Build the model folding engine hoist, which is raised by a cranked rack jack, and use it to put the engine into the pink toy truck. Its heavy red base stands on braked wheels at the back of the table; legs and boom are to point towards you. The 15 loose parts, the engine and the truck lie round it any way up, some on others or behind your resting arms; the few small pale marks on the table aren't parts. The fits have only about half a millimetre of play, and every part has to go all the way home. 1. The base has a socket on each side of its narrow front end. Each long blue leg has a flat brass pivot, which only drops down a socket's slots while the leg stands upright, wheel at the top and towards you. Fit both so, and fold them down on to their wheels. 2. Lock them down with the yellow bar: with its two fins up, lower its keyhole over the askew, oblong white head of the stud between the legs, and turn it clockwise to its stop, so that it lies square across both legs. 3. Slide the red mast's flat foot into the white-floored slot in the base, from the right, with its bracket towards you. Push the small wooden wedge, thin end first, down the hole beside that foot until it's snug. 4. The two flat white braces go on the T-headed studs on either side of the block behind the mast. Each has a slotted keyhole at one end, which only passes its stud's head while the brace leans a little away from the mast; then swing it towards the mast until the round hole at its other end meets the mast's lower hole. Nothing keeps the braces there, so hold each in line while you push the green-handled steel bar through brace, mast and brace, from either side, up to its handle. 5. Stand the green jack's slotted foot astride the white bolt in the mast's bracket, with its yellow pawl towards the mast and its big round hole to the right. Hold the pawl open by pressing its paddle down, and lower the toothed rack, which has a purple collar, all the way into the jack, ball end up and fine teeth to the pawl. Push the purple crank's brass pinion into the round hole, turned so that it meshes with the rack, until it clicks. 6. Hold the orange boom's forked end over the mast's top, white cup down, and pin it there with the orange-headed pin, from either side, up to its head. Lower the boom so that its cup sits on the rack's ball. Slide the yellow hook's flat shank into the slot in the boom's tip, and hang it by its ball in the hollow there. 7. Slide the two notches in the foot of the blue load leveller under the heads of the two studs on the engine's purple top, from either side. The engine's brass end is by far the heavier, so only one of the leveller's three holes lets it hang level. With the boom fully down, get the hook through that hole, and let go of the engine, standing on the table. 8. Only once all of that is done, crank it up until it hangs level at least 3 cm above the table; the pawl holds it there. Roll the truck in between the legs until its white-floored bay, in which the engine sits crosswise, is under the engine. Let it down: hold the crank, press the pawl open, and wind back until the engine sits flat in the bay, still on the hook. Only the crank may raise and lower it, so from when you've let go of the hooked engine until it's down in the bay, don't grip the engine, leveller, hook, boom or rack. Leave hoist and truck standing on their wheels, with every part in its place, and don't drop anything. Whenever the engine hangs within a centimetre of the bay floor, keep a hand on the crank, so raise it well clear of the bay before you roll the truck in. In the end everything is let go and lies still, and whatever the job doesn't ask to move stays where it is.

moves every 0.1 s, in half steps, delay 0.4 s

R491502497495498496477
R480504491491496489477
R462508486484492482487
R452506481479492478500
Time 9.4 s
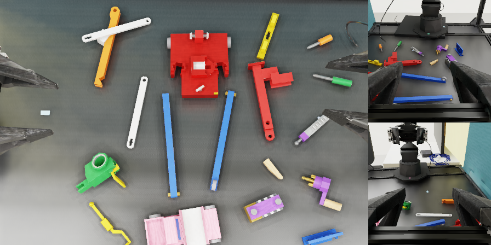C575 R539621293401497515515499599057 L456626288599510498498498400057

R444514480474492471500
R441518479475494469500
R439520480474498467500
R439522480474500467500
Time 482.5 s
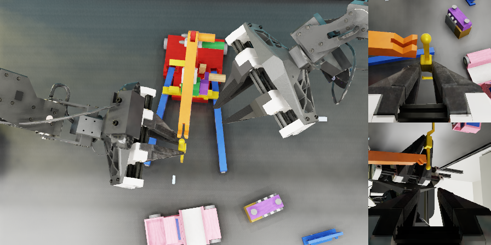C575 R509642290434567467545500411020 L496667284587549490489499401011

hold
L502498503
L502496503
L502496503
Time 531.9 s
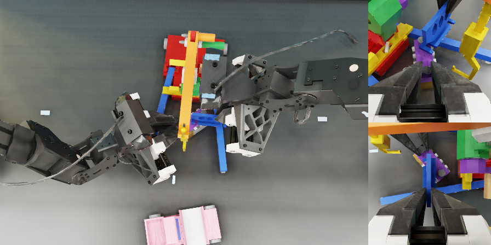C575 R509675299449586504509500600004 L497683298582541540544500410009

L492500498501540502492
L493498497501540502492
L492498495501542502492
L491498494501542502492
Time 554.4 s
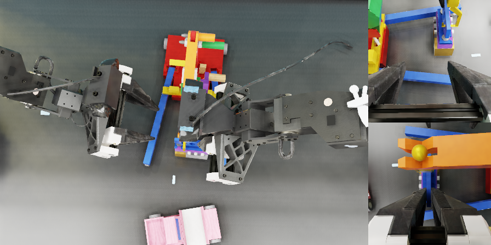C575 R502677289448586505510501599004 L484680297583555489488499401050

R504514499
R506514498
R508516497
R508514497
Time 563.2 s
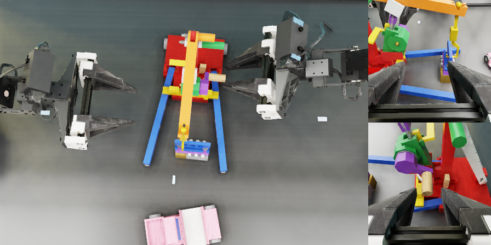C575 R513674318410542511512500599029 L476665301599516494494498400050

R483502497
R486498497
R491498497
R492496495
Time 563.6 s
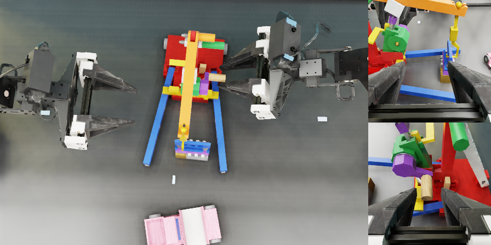C575 R511675318410542511512500599029 L476665301599516494494498400050

R492494495
R494494494
R494496494
R495496496
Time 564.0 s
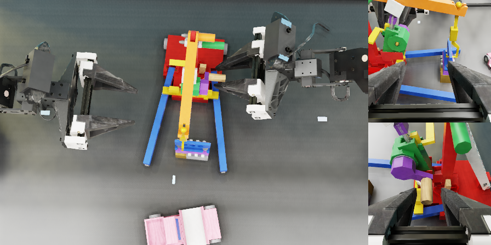C575 R509675319410542511512500599029 L476665301599516494494498400050

R497498499
hold
R498496501
hold
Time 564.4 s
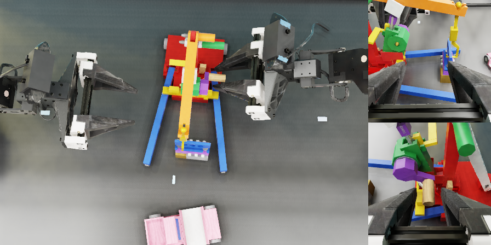C575 R509675318410542510511500599029 L476665301599516494494498400050

hold
R500500500500498500495
R501500497500498500495
R500500500500500500490
R502502503497502499490
R501502502499500498490
R502502503499500498491
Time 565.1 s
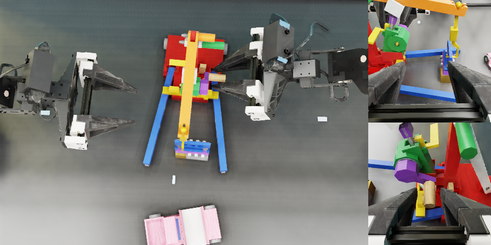C575 R508675318410542509510499600026 L476665301599516494494498400050

R501500502500500500493
R501500502500500500494
R501500502500500500495
R502500499500500500495
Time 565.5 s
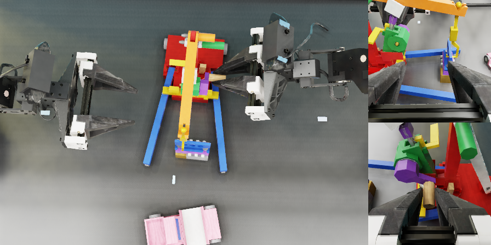C575 R508675318410542509510500600014 L476665301599516494494498400050

R500500500500500500505
hold
hold
hold
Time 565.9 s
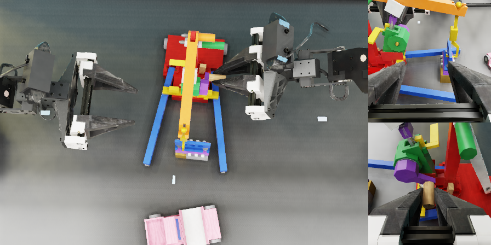C575 R508675318410542509510500600013 L476665301599516494494498400050

R501500502500500500517
R500498500500500500517
R500500500500500500512
hold
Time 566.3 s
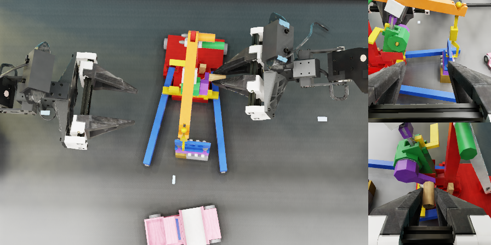C575 R508675318410542509510500600013 L476665301599516494494498400050

hold
hold
hold
hold
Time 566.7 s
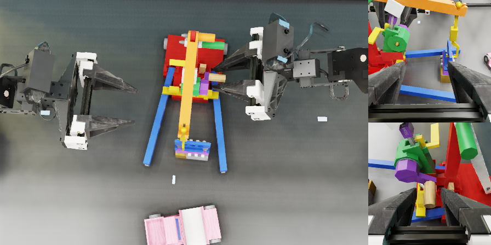C575 R508675318410542509509500600029 L476665301599516494494498400050

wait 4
R518494498
R534486497
R554466503499502506500
R567452507499502510500
R551432524501502521500
R533422536503500527500
R510446527501500521500
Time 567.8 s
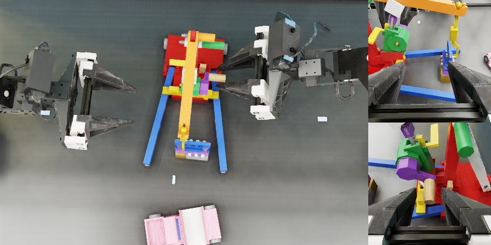C575 R511673318409541509509499600029 L476665301599516494494498400050

R496474512501498509500
R485488503
R481490503502498503500
R479496501
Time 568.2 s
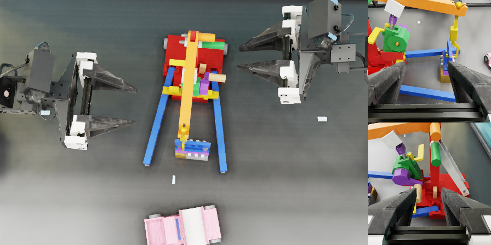C575 R519661323405530511511500599029 L476665301599516494494498400050

R478498500
R482498498
R489500498
R493502497
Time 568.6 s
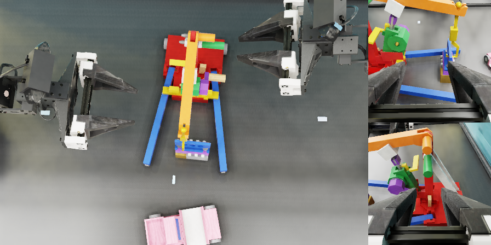C575 R517658325404526511511500599029 L476665301599516494494498400050

R494502499
R494502499
R496502498
R497502495
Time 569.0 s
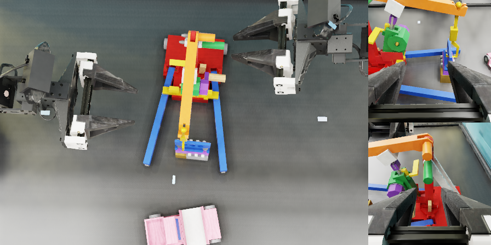C575 R515658325404526511511499599029 L476665301599516494494498400050

hold
hold
hold
hold
hold
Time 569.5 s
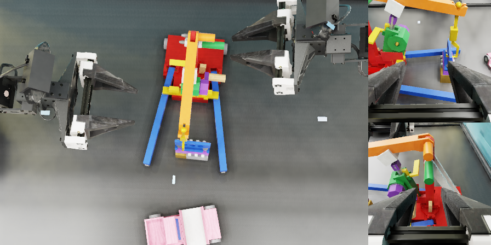C575 R515658324404526510510499599029 L476665301599516494494498400050

R501502502498500501470
R501500502498500501470
R498498501501500502484
hold
hold
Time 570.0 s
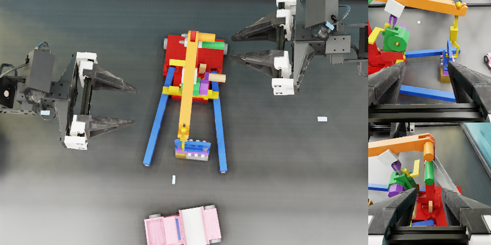C575 R515658324404526510510499599023 L476665301599516494494498400050

hold
hold
hold
R496500501
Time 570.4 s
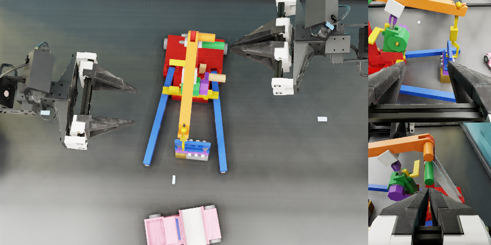C575 R515658324404526510510500599000 L476665301599516494494498400050

R491500504
R491500501
R490500499
R492500498
R492502498
R492504495
R493504497
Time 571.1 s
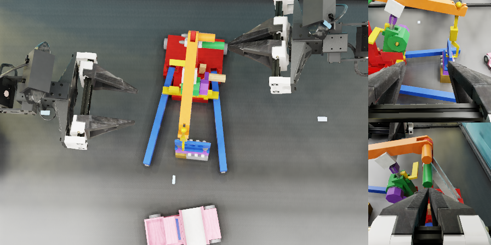C575 R514658325404525510511499599000 L476665301599516494494498400050

R493500497
R493500497
R495500496
R495500496
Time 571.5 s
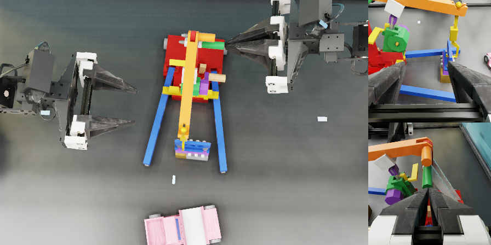C575 R512658325404525510511500599000 L476665301599516494494498400050

R497500495
R498500497
R497500495
R497500495
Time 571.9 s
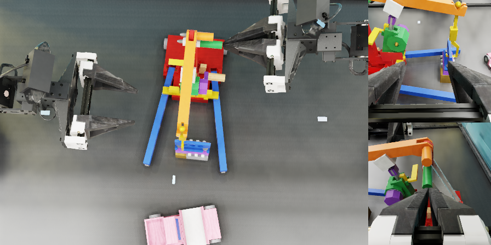C575 R512658325404525511511500599000 L476665301599516494494498400050

R499500496
hold
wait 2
R519500497500500500530
R543504496497500499530
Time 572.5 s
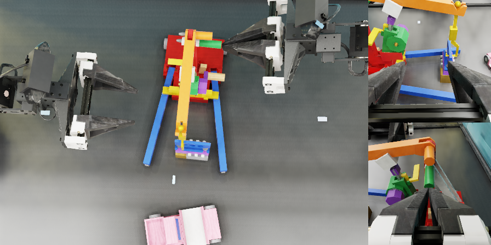C575 R511658325404525510510500599000 L476665301599516494494498400050

R538526485497500492521
R525542486496504486500
R511550481496502483500
R507548478496502483500
R507534486497502488500
R505530490496502491500
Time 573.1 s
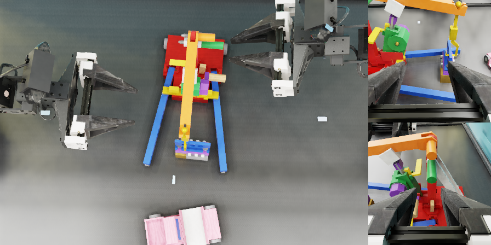C575 R515659323404527509509499600029 L476665301599516494494498400050

R506532491498502489500
R505530490498502489500
R505530490496502491500
R506530491496502491500
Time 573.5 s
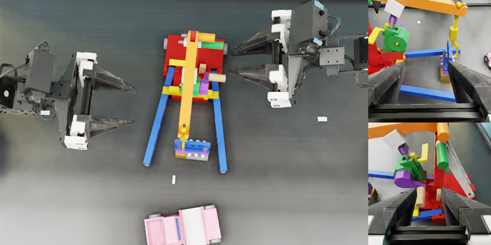C575 R515664320406534509510499600029 L476665301599516494494498400050

R506526491497500492500
R505526492499500491500
R506522494497502492500
R507516496
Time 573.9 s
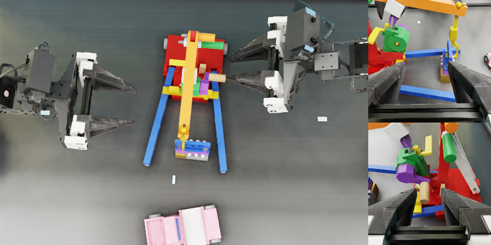C575 R514668319408538509510499600029 L476665301599516494494498400050

R508510497
R507508500
R507506500
R507508500
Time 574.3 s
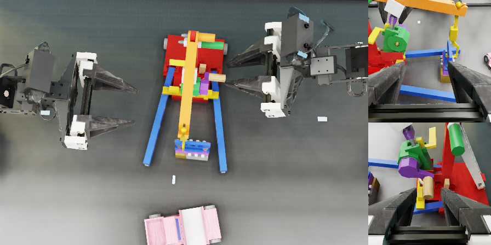C575 R514670318409541509510499600029 L476665301599516494494498400050

R507508500
R506506501
R504504502
R504504502
hold
